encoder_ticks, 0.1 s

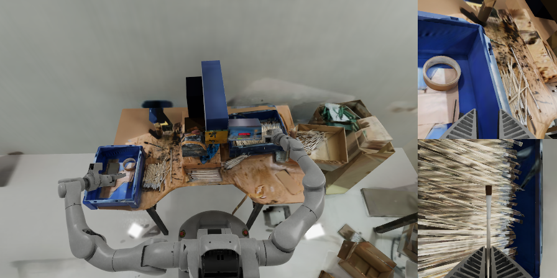R joints 17 -52 -116 -59 14 3 16, 807 -385 142, 74 11 -67, 66 7 74, 4. L joints 75 76 -17 -70 -41 56 -67, 488 544 179, 53 -43 -73, -22 -90 38, 25. Camera -131 34 1445, 56 -1 -83, -2 -100 0
2237,1461,728,1373,2208,2077,2235,4,2900,2918,1849,1252,1579,2686,1291,25

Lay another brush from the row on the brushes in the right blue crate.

2188,1490,782,1424,2189,2090,2230,1,2900,2918,1849,1252,1579,2686,1291,26
